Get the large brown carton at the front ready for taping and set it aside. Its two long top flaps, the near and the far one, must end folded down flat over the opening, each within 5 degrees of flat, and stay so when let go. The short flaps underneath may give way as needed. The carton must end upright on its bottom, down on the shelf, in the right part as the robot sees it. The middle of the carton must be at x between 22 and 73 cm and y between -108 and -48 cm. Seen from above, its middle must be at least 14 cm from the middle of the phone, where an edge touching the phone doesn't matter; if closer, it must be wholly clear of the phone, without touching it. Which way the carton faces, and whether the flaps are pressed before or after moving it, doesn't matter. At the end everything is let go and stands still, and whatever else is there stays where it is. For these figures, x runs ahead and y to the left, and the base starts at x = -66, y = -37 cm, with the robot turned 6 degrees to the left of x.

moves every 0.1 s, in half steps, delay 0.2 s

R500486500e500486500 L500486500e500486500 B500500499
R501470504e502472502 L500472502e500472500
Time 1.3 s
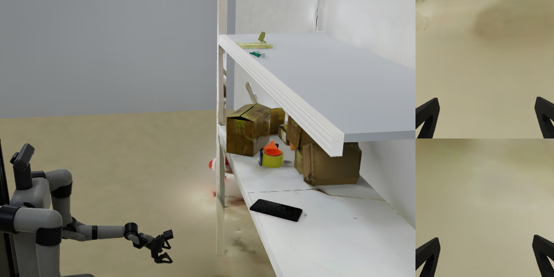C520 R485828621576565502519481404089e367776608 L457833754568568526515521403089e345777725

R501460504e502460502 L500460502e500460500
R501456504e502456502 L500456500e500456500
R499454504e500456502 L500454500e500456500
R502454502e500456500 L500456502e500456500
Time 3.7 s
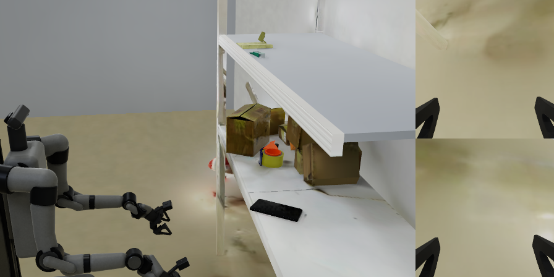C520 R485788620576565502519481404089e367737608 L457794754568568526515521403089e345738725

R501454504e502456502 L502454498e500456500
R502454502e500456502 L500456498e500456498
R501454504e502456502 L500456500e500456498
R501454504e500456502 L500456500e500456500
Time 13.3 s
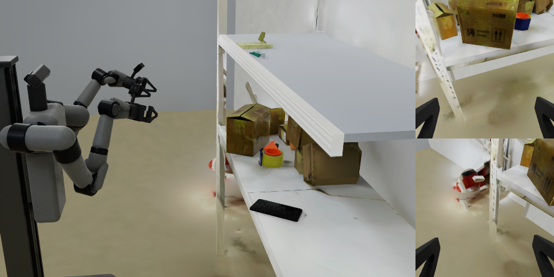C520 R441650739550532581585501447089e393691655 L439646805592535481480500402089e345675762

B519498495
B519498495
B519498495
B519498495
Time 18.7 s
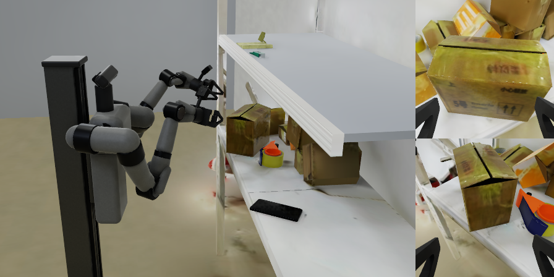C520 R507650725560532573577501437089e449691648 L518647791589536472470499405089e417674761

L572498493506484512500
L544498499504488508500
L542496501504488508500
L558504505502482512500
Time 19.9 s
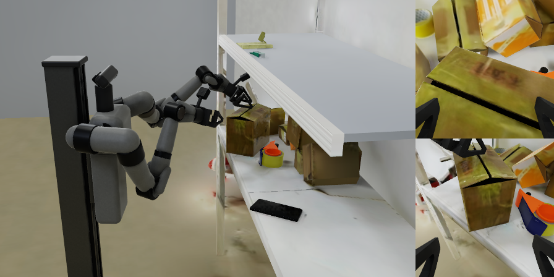C520 R508650724560532573577501436089e449691648 L552655786583555496495499400089e443662761

L498538506
L498526504
L492520490
L488520480
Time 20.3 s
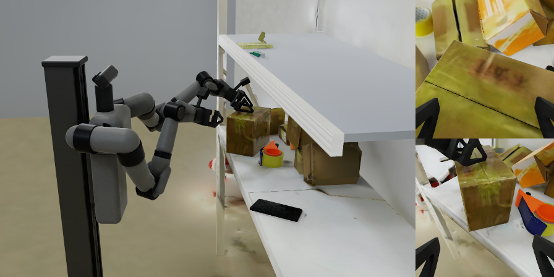C520 R508650724560532573577501436089e449691648 L552660786584554496495500400089e442665760

L483522470
L483520470
L483520466e488514496
L483520466e488512496
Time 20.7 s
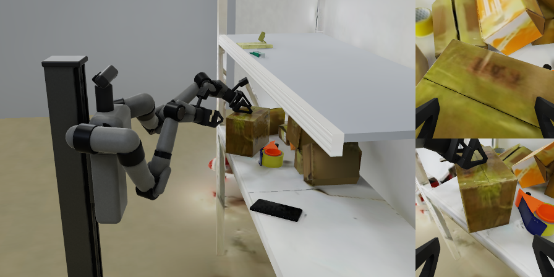C520 R508650724560532573577501436089e449691648 L550660783584553498497501400089e441668759

L483520468500500506500
L483520468500498506500
L483520468496500506500
L485520472496500504500
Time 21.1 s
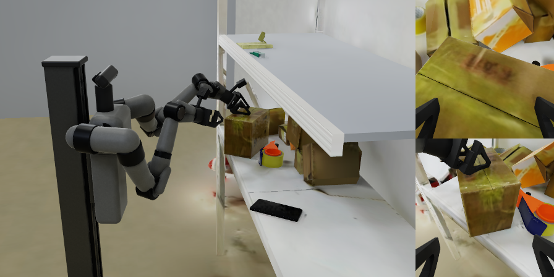C520 R508650724560532573577501436089e449691648 L548660778584553499497502400089e440671758

L488520478
L492520484
L492520486496500506500e492500502
L492520486496500506500e490500504
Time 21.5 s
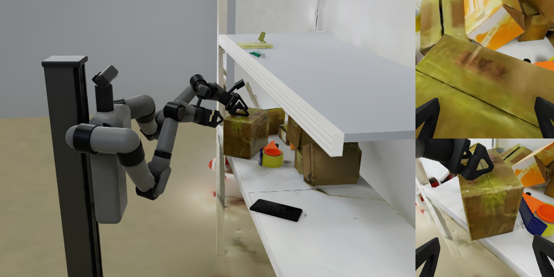C520 R508650724560532573577501437089e449691648 L546660773585553499498502400089e440674756

L490520484498500506500
L490520486
L490520486
L494520490
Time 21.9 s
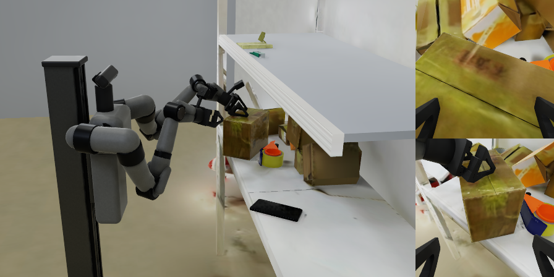C520 R508650724560532573577501437089e449691648 L545660771585553499498501400089e440674756

L494520494
L494520494
L494520494
L496520494
L496518496
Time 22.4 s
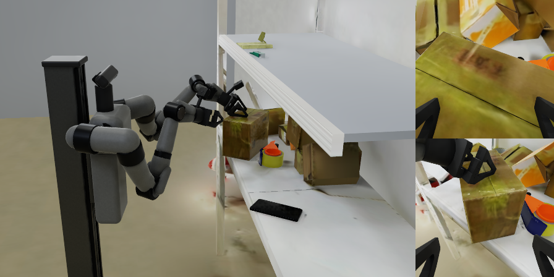C520 R508650724560532573577501437089e449691648 L545660770585553499498501400089e440675756

L496518496
L496518496
L496518496
L496518496
L496518496
L496516496
L496518496
L496518496
L496518496
L496522494
L496526494
L492526484
L487524474
L483526468498502506500e490512494
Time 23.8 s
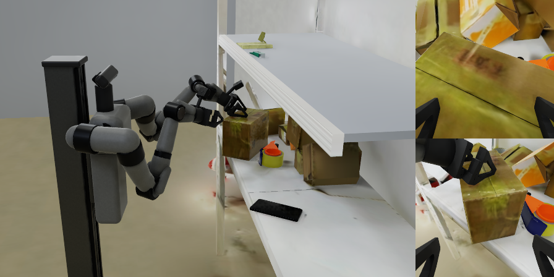C520 R508650724560532573577501437089e449691648 L544660770585553500498502400089e439675755

L485526468496502506500e488510496
L486524474498502506500
L488524476498502508500
L488526478496502508500
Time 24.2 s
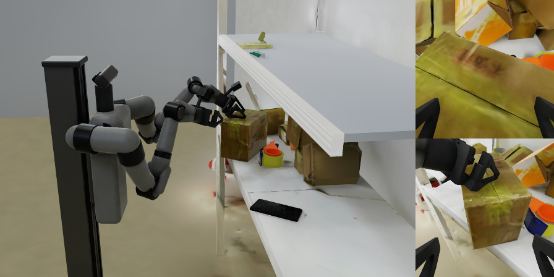C520 R508650725560532573577501437089e449691648 L542660765585552500499502400088e438677754

L490526476496502508500
L490526476496502508500
L490526474496504508500e490502502
L492526476496504508500e488498506
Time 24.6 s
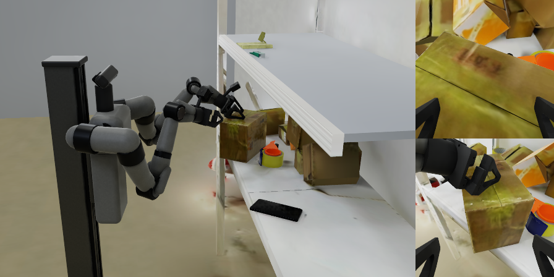C520 R508650725560533573577501437089e449691648 L541660763585552501499503400088e439679753

L494524488498502506500
L500500500500500500500 B500500500
L500500500
hold
